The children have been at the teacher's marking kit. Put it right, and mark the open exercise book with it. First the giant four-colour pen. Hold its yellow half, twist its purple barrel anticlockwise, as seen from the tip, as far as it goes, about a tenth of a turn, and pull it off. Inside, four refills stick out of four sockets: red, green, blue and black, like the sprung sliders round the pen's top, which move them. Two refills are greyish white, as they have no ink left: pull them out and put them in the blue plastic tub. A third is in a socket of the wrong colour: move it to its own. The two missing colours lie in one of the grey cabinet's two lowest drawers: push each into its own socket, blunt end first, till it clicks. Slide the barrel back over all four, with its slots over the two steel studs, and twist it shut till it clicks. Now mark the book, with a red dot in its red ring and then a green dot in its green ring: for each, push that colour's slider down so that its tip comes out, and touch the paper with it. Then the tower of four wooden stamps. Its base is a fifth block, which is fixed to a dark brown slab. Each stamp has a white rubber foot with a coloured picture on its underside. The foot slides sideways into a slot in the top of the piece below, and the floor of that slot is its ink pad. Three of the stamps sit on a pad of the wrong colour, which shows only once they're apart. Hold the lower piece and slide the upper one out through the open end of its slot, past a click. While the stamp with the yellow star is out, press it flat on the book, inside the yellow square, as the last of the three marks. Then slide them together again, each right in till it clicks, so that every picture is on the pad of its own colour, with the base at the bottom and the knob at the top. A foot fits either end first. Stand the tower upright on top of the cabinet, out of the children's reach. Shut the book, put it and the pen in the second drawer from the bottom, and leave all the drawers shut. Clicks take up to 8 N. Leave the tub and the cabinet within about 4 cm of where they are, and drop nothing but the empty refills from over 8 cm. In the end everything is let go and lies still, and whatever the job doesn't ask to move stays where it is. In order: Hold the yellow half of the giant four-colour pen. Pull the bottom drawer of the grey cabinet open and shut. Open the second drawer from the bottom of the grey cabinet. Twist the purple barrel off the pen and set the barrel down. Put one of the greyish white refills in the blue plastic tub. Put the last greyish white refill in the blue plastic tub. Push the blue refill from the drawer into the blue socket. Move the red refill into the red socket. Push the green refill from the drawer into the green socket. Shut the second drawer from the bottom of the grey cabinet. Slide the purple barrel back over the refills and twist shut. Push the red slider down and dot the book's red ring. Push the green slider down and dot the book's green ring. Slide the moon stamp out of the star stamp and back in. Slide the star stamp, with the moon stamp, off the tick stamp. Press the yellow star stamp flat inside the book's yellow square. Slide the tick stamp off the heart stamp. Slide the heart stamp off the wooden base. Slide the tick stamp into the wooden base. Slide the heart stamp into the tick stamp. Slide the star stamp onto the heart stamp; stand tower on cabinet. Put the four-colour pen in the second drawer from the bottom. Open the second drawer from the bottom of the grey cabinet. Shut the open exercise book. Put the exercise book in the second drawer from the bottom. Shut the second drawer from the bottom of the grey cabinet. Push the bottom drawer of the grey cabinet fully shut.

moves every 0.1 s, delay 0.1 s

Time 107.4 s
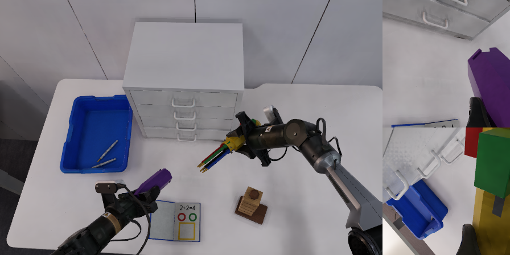C562 R528692337441576527545559433044 L474688304558547566576440475044

R481496498494497507490 L531452490520516481490
R488496496496498504490 L516470494512508490490
R493496495498498503490 L505485497506503496490
R494496495498498502490 L501492499503501498490
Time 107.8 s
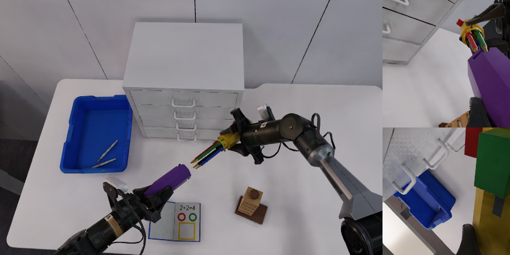C562 R525692338437574524543559431044 L481678302572527564562435457044

R495497495498498502490 L501493499
R495497495498498501490 L502493499
R496498495 L502494499
R497498497 L501495500
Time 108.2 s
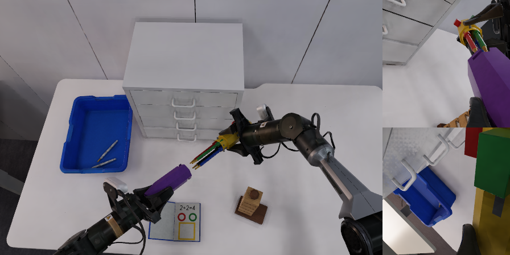C562 R524691337436573522543558431044 L481677302573526563561435455044

R499499498 L500497501
L500497500
L500497500
L500498501
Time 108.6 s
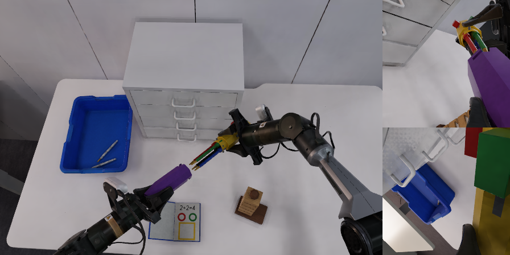C562 R523691337436573522543558431044 L481677302573525563561435455044

hold
hold
R498500498 L502500502
R496499497 L504501505
R492497493 L508501509
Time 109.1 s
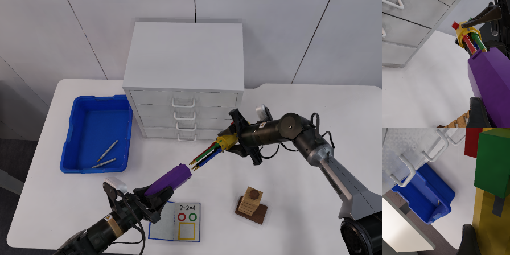C562 R523691337435573521543558431044 L481676302573524563561435455044

R489496490 L513502513
R487495488 L516504515501500499490
R487495487 L518504515
R490495490 L516503513
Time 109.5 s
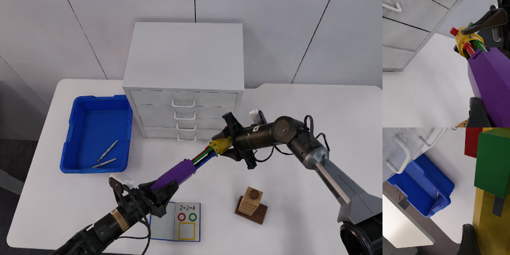C562 R518690333434573519543557430044 L485677306573524564560434455044

R493496492 L514501511
R497497496 L510501508
R500498499503501499490 L507501504
R502499501503501499490 L505501502
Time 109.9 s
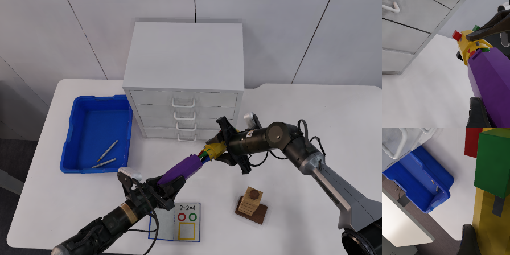C562 R514689329435573519543557430044 L489679310573524564561435455044

R503499502503501499490 L504501501
R504499503503501499490 L503501500
R504499503503501499490 L503500500
R504499503503501499490 L503501500
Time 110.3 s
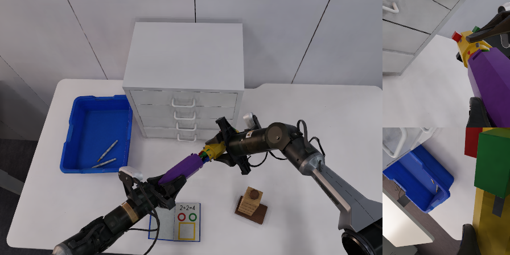C562 R514689329435573519543557430044 L489679310573524564561435455044

R503499502 L502501500
R502500502
hold
hold
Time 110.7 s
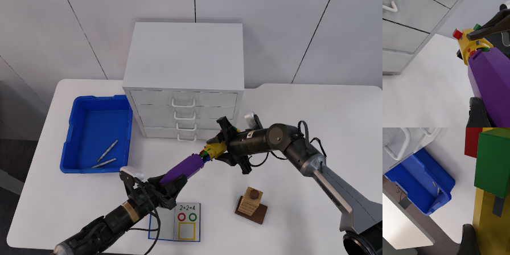C562 R515689330435573521543558431044 L490679310573524564560435455044

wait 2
L503501502
L506502505
L507502506
L506501506
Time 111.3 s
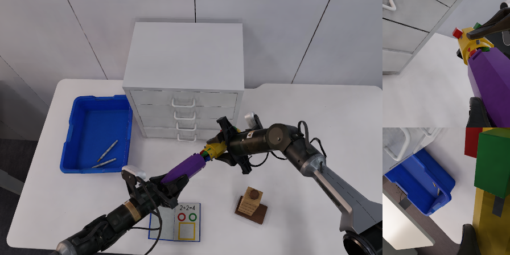C562 R515689330435573521543558431044 L491680311574524563560435454044

L504500504
L502500503
L501500502
hold
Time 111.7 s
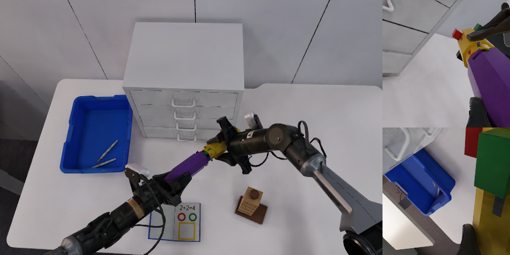C562 R515689330435573521543558431044 L493680312574524563560435454044

hold
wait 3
L501500501
L502500501
L502501501
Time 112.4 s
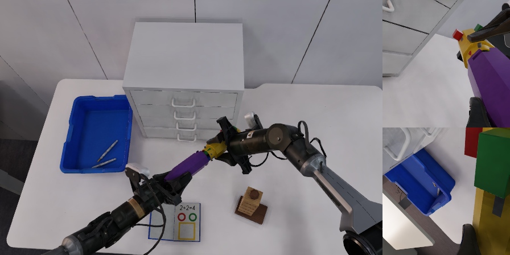C562 R515689330435573521543558431044 L493680312574524563560435455044

L502501501
L502501502
L502501502
L502500502
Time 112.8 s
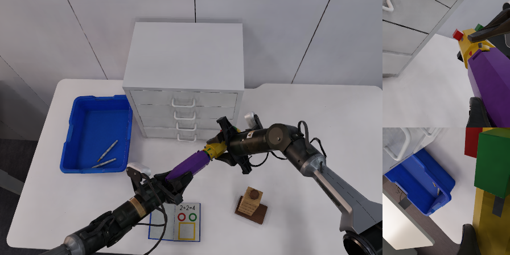C562 R515689330435573521543558431044 L494681313574524563560435455044

L502500502
hold
hold
hold
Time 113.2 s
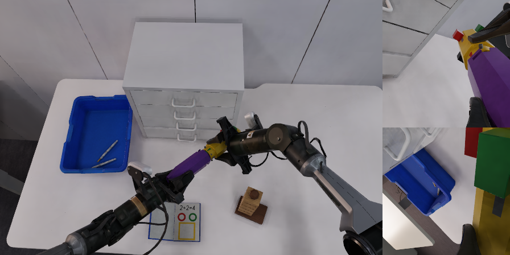C562 R515689330435573521543558431044 L494681313574524563560435455044

hold
L501500501
L502501501
L502501502
L502501502
L503500502
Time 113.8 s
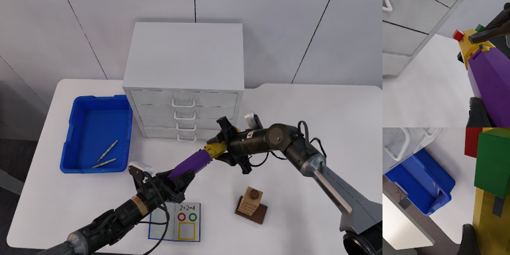C562 R515689330435573521543558431044 L495681314574524563561435455044

L503500503
L503501503
L504501503
L505501504
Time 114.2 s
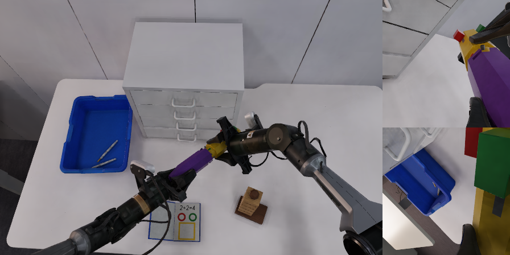C562 R515689330435573521543558431044 L496681315573524563561435455044

L506501505
L507501506
R498500498 L508502507
R498499497 L507501506
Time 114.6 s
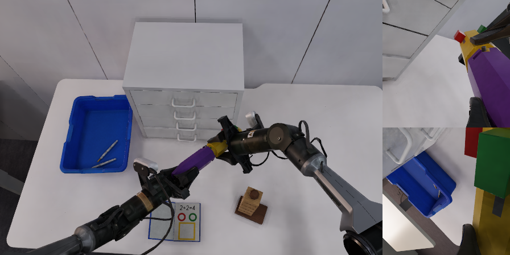C562 R516689331436573522543558431044 L497682317573524563561435455044

R498499497 L506501504
R498500497 L503501502
R498500497 L502500501
R499500498
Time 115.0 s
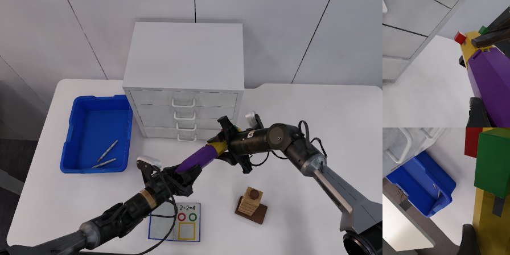C562 R515689330436573522543558431044 L499682318573524564561435455044

R499500498
R499500498
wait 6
L500500500507502507490
L499500499515503513490
L499500500523506521490
L499500500528507525490
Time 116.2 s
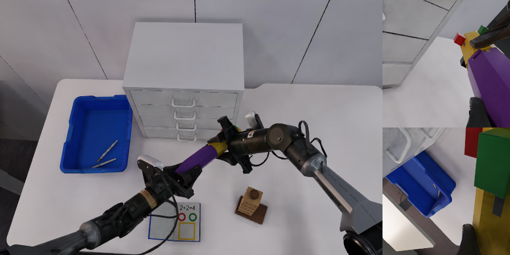C562 R516689330436573522543558431044 L499682318573524564564444448044

L499501500528508525490
L498501500526507524490
L498501500521506519490
L499501499517505515490
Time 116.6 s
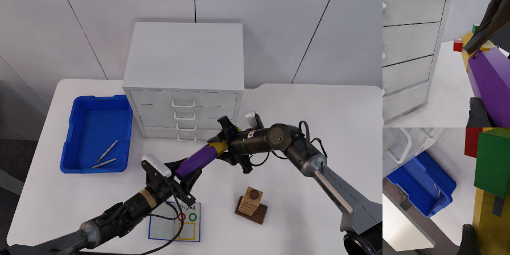C562 R516689330436573523543559431044 L499681318572524565569482430044

L499500499510503509490
L499500499505502505490
L499500499502501502490
hold
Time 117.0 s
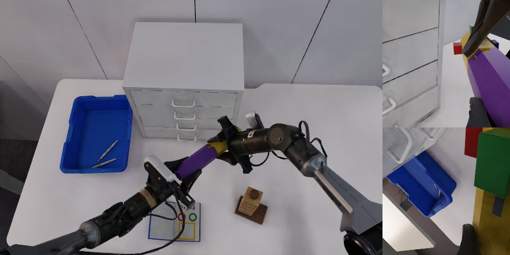C562 R516689330436573523543559431044 L499681318572524565568492428044

L500500499502501501525
L500500499502501501525
L499500499501501501520
R504499506 L498503499
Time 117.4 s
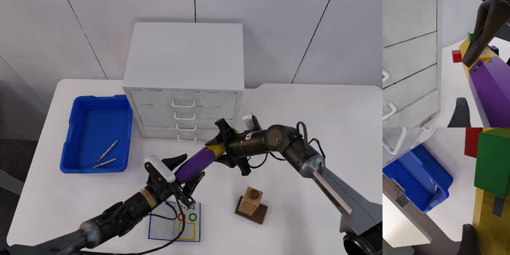C562 R514689328435574519545558432044 L500680318573523565567494426065

R506499510501503500490 L491503494
R505499509501503500490 L485501489
R504499507 L474499479
R502499506 L466500471497499502500
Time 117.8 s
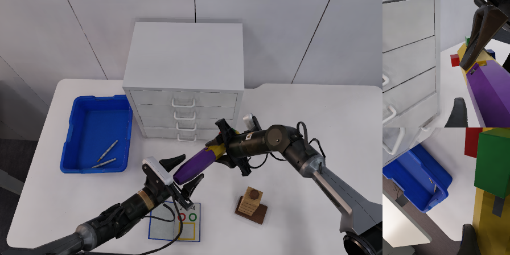C562 R514689328435574520544557431044 L497678315573521565567495426067

R502499505507498498490 L467502471495499503500
R502500504513495496490 L471503474494498503500
R502501503524488491490 L478505482491497503500
R502501500532483488490 L482507488489495504500
